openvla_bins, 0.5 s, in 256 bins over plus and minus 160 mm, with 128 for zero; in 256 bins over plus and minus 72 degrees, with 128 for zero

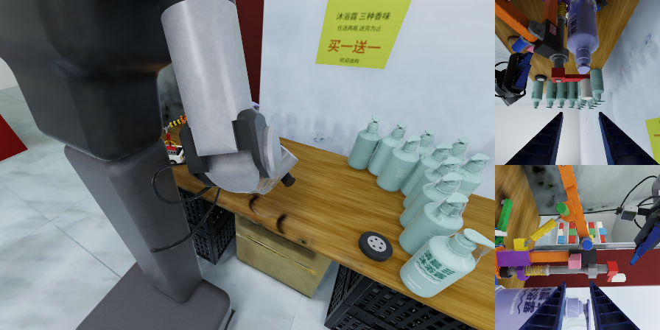R -49 -156 771, -49 -57 67, 1 -77 -64, 31. L -82 -355 792, 64 73 25, 41 -60 69, 44. Camera 585, 1 -77 -64

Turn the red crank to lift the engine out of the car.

127 128 128 128 128 128 74 135 129 132 127 130 130 109
